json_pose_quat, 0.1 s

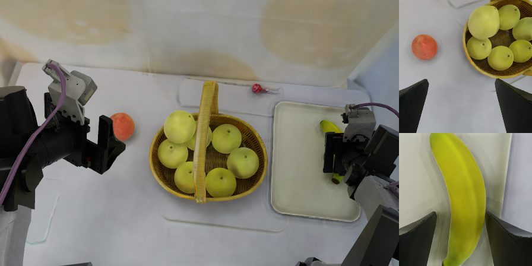R 310 -362 24, 70 -6 -71, 0 -100 8, 62. L 267 173 245, 64 -50 -59, -50 -85 18, 85. Camera 3 4 864, 40 -2 -92, -1 -100 2
{"right": {"position": [0.310, -0.362, 0.024], "rotation": [0.039, 0.926, 0.015, 0.376], "gripper": 0.062}, "left": {"position": [0.267, 0.173, 0.245], "rotation": [0.198, 0.869, -0.194, 0.410], "gripper": 0.085}}

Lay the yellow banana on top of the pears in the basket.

{"right": {"position": [0.322, -0.366, 0.025], "rotation": [0.046, 0.922, 0.009, 0.384]}, "left": {"position": [0.267, 0.173, 0.244]}}
